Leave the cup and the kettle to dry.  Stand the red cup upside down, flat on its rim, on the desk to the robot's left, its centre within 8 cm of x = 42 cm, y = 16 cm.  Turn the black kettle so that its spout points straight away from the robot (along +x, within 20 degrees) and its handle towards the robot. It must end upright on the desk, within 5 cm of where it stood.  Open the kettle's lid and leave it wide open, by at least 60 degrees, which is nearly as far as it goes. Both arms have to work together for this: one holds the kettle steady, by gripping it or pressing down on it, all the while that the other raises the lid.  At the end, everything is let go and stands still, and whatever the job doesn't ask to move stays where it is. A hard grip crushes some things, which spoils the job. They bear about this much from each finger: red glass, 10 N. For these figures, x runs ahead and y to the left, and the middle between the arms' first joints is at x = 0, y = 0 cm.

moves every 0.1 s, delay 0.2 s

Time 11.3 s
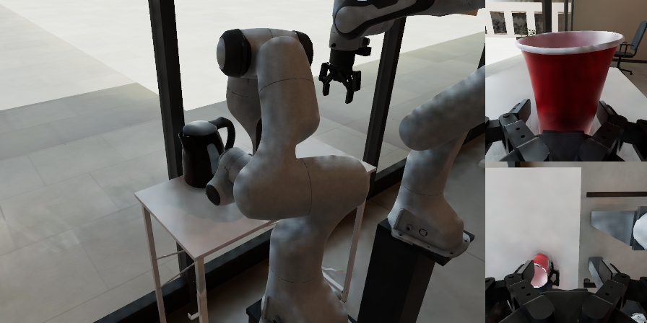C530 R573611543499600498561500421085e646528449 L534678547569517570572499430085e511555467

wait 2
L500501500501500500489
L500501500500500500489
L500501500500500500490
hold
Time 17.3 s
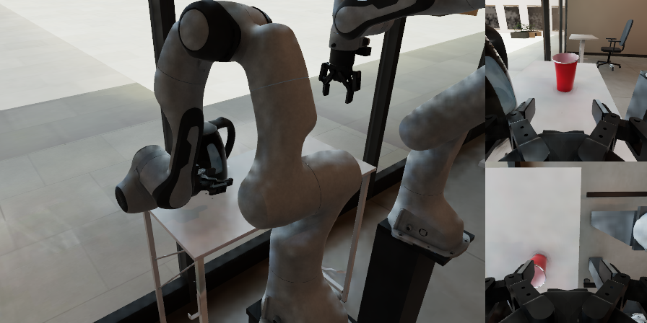C530 R573611543499600498561500421085e646528449 L484657502572521566568500427074e492538441

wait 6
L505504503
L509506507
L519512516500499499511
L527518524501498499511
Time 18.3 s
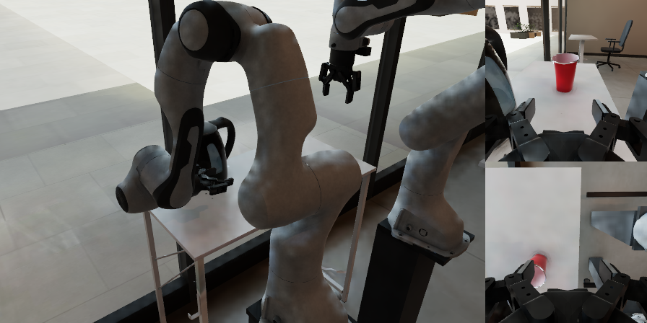C530 R573611543499600498561500421085e646528449 L484657502572521566568500426074e492539441

L524518524501497499510
L527523526501497500500
L528526528502496500500
L531528531502496500500
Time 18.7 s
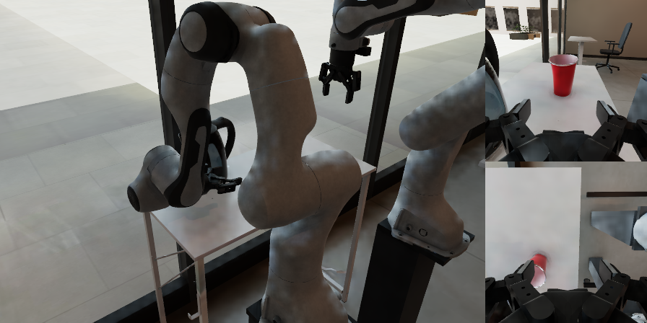C530 R573611543499600498561500421085e646528449 L492659508572519566568498426085e493540444

L524524523502497501500
L525526524502497501500
L524526526502497502500
L526527529503497501500
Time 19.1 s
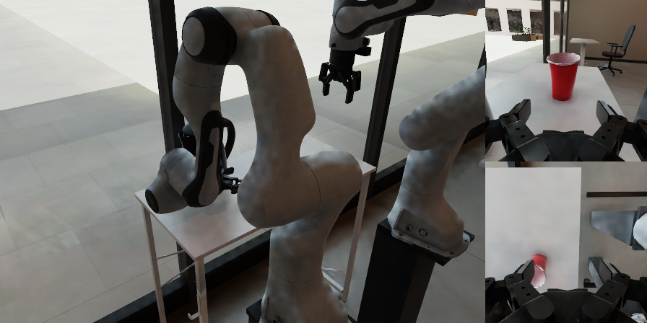C530 R573611543499600498561500421085e646528449 L501664515572518568569497428085e494542448

L528527531502497501500
L526527530502498502500
L521525528502498502500
L514522525502498502500
